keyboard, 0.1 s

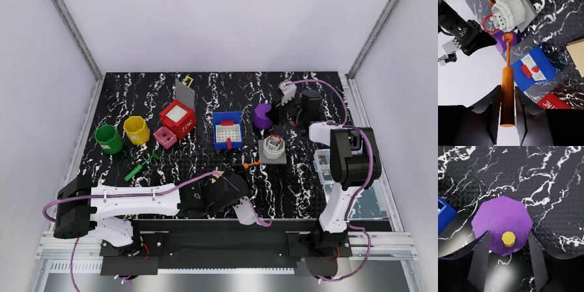R 201 862 665, -58 38 72, 77 -1 63, 42. L 58 761 359, 58 59 56, -56 79 -25, 16. Camera 952, -1 86 51, 100 1 0

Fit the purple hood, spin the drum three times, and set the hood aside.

L> x16
